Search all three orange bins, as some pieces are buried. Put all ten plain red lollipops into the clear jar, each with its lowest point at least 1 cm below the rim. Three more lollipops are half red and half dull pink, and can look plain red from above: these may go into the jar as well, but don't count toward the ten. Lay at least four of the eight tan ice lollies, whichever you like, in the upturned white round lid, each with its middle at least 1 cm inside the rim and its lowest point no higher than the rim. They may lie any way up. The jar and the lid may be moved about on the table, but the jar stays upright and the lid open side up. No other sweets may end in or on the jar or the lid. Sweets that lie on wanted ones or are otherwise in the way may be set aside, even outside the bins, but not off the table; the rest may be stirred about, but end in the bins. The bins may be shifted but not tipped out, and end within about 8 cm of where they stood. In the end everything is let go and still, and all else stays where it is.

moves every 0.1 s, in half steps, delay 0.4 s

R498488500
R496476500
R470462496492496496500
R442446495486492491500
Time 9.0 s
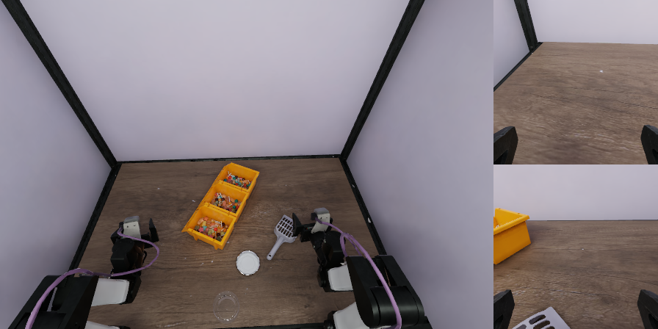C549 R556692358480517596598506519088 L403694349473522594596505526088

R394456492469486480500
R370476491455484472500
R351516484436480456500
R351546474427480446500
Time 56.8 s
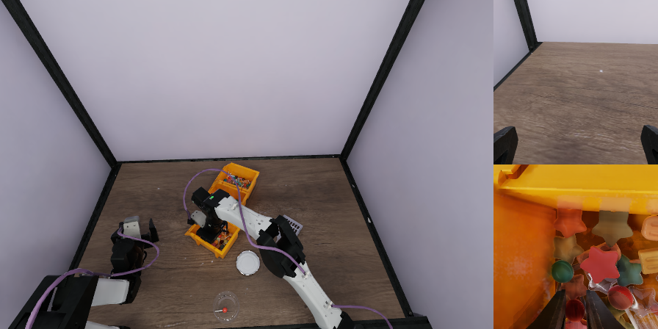C549 R465716339475596485546525585013 L403694349473522594596505526088

R523516489497500490500
R523516489497500490500
R523516489497500490500
R523516487497500490500
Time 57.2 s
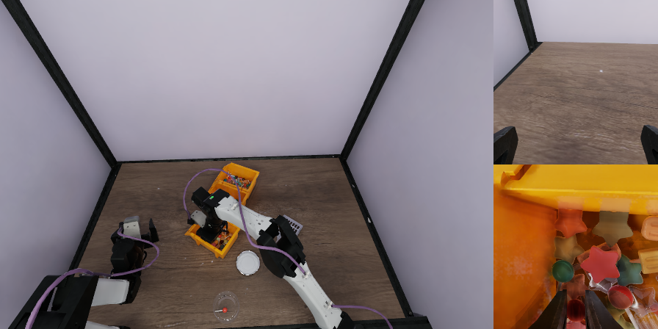C549 R465716339475596485546526585012 L403694349473522594596505526088

R523516489497500490500
R519510491496500492500
R514506495496500494500
R510488499498500496500
R506470502498500498500
R510442505500500500500
R512418509
R524396507502500502500
R534378510504500504500
R542382508504500504500
R546378507506498506500
R536388498508496508500
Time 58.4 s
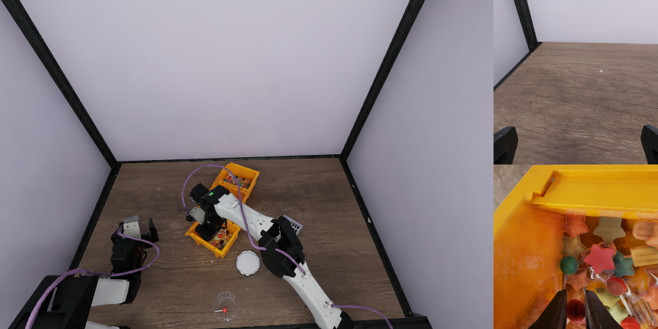C549 R464707341474596487546525585012 L403694349473522594596505526088

R531400490508492506500
R528422457512486503500
R530442432514478497500
R540456388521466489500
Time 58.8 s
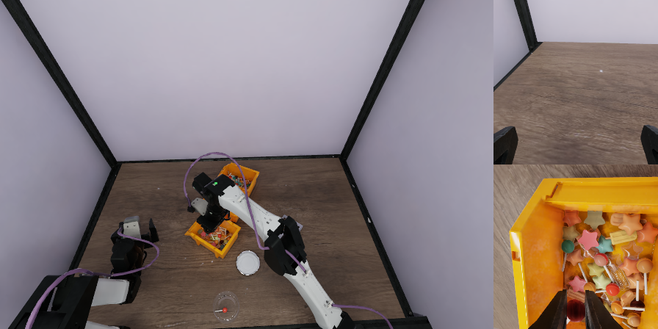C549 R468697343473596488547524585012 L403694349473522594596505526088

R534456364529454488500
R530460347533444486500
R533466346535438486500
R538480356531442486500
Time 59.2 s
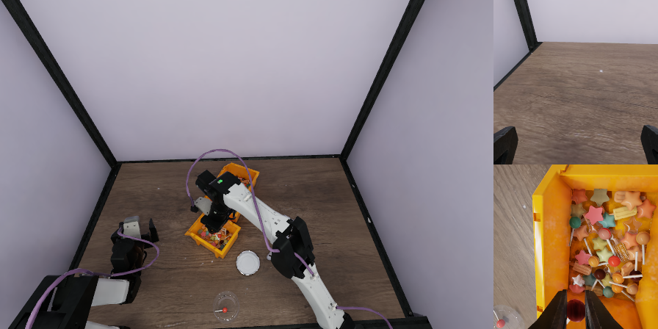C549 R474693335478597487544522587012 L403694349473522594596505526088

R546492362527448483500
R543500382523462489500
R538504396518474493500
R530504430514488499500
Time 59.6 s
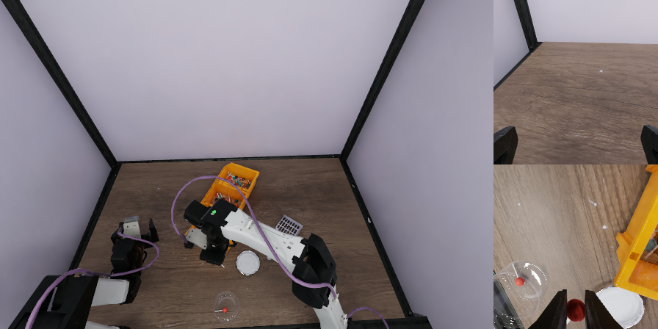C549 R478690307490599493517509598012 L403694349473522594596505526088

R520498455510498503500
R511494485508504504500
R508490498508506504500
R508488504506504504500
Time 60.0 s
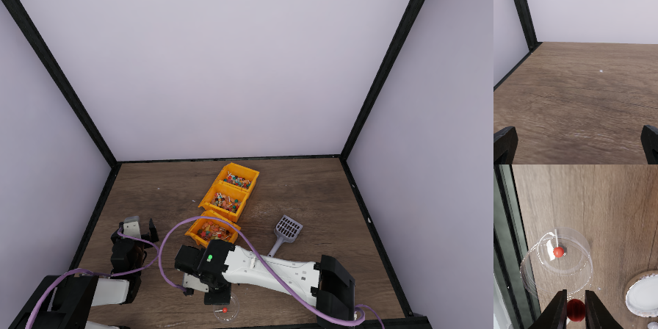C549 R483692287498600498497502600012 L403694349473522594596505526088

R510486507506504504500
R512486505
R512486505
R512486505
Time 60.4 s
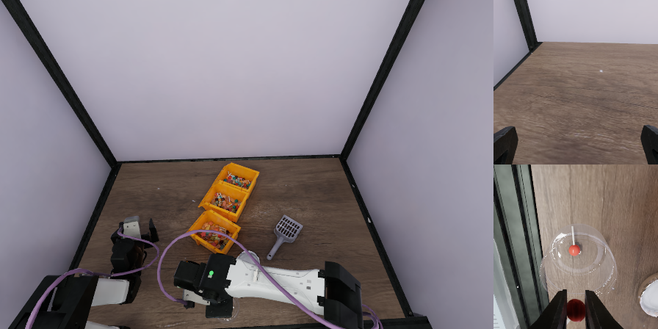C549 R483693285497600499498501600012 L403694349473522594596505526088

R512486505
R512486505
R512486505
R510486503
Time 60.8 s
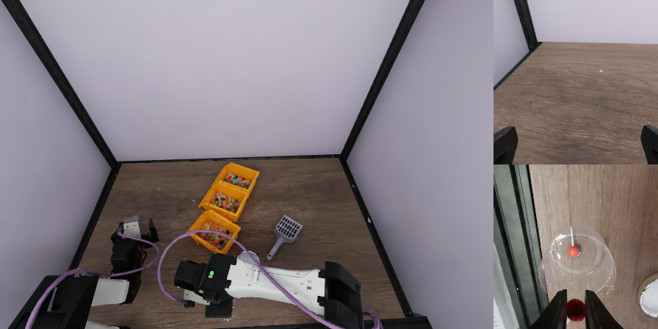C549 R483693285496600500498500600012 L403694349473522594596505526088

R508490502
R506498500
R506504500
R504506500
R504504500
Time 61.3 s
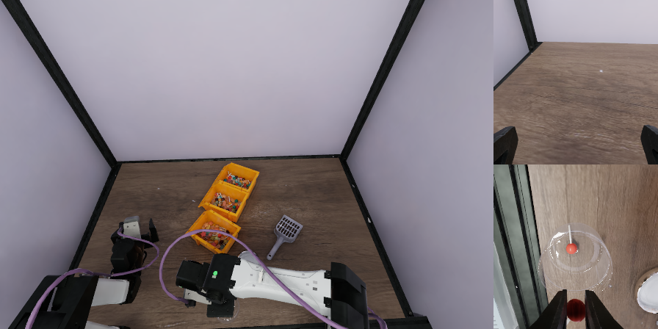C549 R484691285494600502499498600012 L403694349473522594596505526088

R504504500
R504504500
R504504500
R502504500
R502504500
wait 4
R502512498
R504522498
R504548500
R498566502
R492580504
R484586503
R480576505502498506500
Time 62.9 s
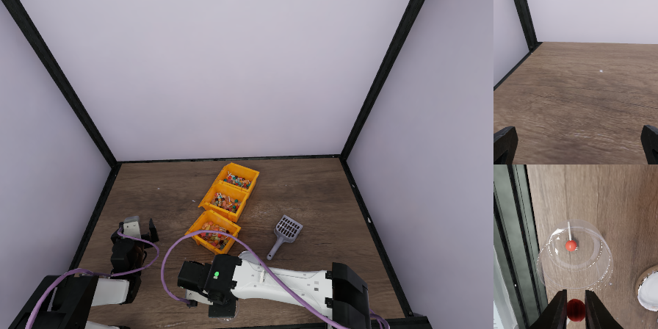C549 R486694285497600501499499600012 L403694349473522594596505526088

R478564505
R478548505
R484536503
R490524501500498500514
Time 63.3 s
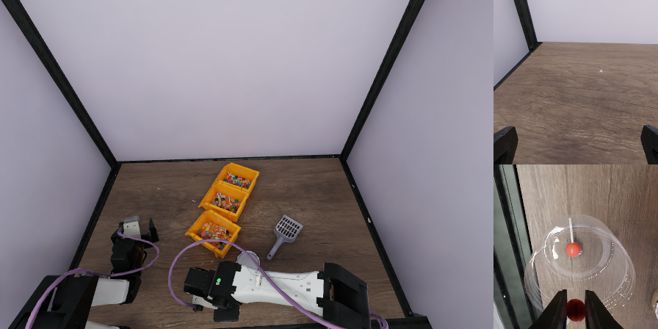C549 R488704284497600501499499600012 L403694349473522594596505526088

R492516502500498500512
R494512502500498500509
R496512502
R496512502
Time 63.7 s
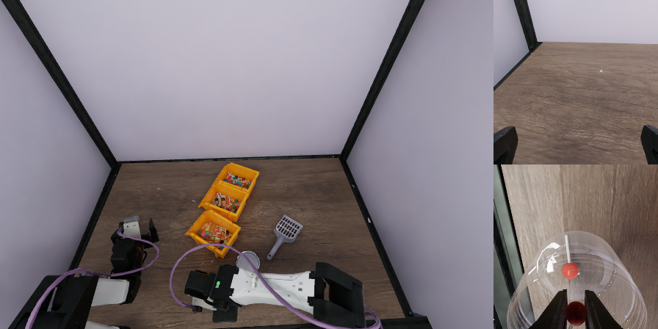C549 R486708285495600502499498600015 L403694349473522594596505526088

R496514500
R496514500
R498512500
R498514502
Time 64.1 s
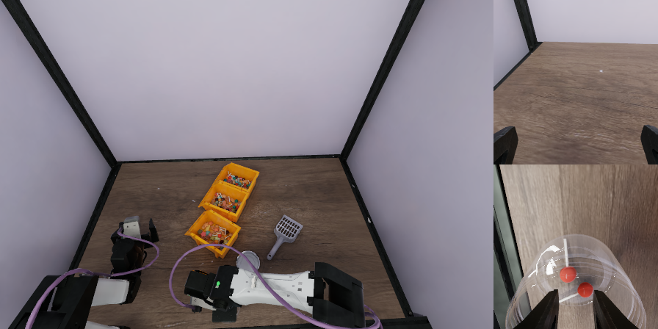C549 R486708285495600502499498600024 L403694349473522594596505526088

R498514500
R498512500
R498512500
R498512500
R498512500
R498512500
R498512500
R498512500
R498512500
R498510500
R498504502
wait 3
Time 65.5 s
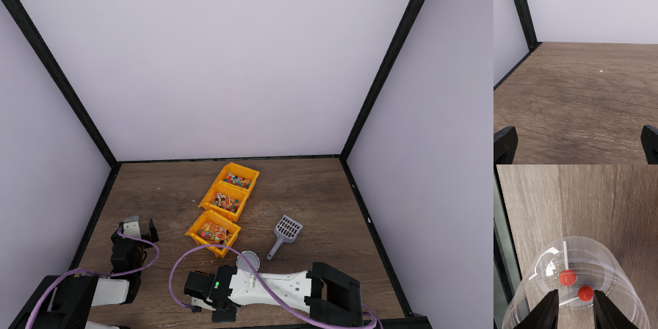C549 R485710285495600502499498600024 L403694349473522594596505526088

R500484498
R500470500
R500434500
R498396500
R494372504
R500364506
R508392532500486504495
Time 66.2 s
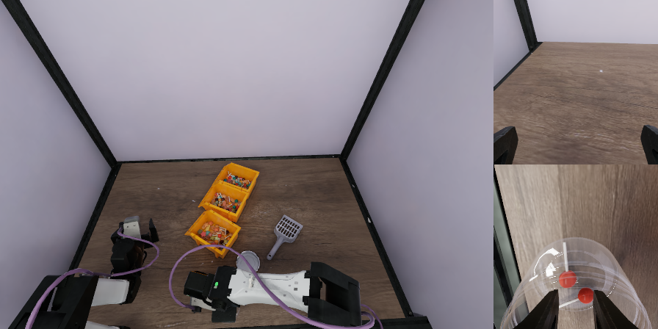C549 R486710285497600501499499600024 L403694349473522594596505526088

R513422557498474504495
R510452607498454508494
R498468638497436512500
R483478659497416518500
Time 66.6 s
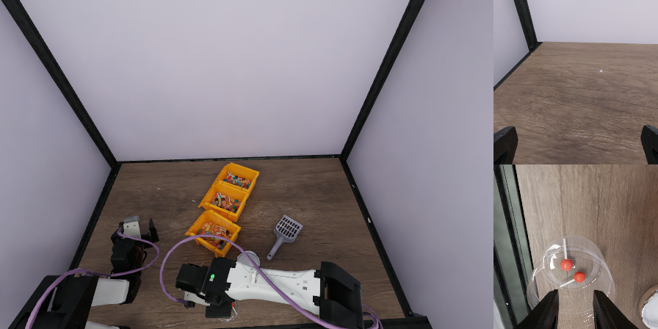C549 R482694286494600502498498600023 L403694349473522594596505526088

R475488663499400520500
R473490659501390524500
R471486655503384526500
R475482629503390526500
